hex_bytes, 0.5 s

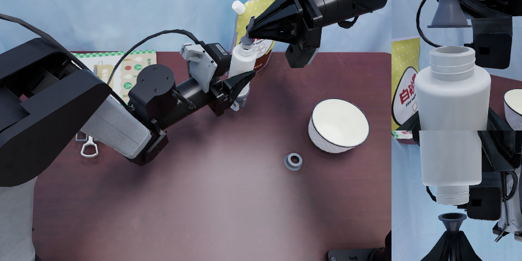R 109 339 383, -94 31 -15, 15 -3 -99, 8. L 99 425 378, 84 -10 54, 54 -2 -84, 44. Camera 584, 3 87 49, 100 -3 0

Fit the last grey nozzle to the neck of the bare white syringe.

84F80E80B7F27F8800F7B800800800800800800AEC
